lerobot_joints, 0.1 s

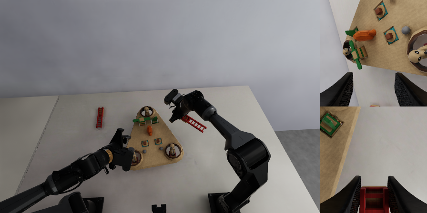R joints 26 100 -84 -3 57 -19, 392 -123 207, 38 18 -91, 69 -71 14, 31. L joints -55 59 -42 29 39 44, 214 113 246, 64 -35 -69, -63 29 -72, 50. Camera -96 -35 887, 62 0 -79, -3 -100 -3
{"right_j1.pos": 25.8, "right_j2.pos": 100.3, "right_j3.pos": -84.1, "right_j4.pos": -2.6, "right_j5.pos": 56.6, "right_j6.pos": -18.5, "right_grip.pos": 31, "left_j1.pos": -55.0, "left_j2.pos": 58.8, "left_j3.pos": -41.9, "left_j4.pos": 28.9, "left_j5.pos": 39.3, "left_j6.pos": 43.6, "left_grip.pos": 50}

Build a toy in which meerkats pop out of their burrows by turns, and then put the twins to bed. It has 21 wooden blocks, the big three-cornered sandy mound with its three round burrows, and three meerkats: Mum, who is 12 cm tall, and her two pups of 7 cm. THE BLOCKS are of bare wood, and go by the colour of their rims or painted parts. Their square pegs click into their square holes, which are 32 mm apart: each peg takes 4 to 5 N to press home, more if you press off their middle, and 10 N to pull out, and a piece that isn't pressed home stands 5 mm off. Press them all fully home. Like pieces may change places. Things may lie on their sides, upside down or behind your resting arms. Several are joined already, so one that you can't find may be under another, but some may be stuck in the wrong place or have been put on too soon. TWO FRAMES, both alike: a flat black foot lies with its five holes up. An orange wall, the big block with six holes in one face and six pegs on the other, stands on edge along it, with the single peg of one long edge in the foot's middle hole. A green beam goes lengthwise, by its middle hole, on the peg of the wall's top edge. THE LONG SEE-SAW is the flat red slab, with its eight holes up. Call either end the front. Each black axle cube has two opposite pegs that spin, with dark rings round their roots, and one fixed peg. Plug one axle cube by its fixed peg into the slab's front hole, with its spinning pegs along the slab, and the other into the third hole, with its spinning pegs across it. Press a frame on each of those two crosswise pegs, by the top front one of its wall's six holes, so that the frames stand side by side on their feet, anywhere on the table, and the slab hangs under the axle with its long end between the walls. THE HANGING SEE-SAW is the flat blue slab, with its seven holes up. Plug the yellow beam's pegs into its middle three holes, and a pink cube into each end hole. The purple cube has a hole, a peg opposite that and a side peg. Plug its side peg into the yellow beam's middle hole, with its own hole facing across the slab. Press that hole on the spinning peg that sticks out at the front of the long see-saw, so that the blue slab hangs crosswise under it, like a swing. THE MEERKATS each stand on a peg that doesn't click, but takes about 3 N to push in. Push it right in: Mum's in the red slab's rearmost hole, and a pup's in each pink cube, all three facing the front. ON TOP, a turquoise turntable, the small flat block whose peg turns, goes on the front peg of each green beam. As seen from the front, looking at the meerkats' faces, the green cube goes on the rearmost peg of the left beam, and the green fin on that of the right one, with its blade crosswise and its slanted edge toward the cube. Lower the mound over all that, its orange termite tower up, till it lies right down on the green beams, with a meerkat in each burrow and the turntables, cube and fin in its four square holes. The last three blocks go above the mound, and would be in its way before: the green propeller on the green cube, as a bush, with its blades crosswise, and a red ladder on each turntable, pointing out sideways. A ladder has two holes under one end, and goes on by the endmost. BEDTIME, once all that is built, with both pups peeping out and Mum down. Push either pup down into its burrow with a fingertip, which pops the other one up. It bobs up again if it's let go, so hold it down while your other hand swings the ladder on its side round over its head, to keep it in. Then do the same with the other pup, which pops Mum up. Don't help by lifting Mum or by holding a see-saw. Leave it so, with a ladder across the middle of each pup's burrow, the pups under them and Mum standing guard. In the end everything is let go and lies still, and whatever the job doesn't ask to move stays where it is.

{"right_j1.pos": 27.5, "right_j2.pos": 100.5, "right_j3.pos": -88.2, "right_j4.pos": 1.3, "right_j5.pos": 59.7, "right_j6.pos": -26.8, "right_grip.pos": 0, "left_j1.pos": -60.3, "left_j2.pos": 54.1, "left_j3.pos": -34.9, "left_j4.pos": 38.0, "left_j5.pos": 34.5, "left_j6.pos": 38.2, "left_grip.pos": 49}
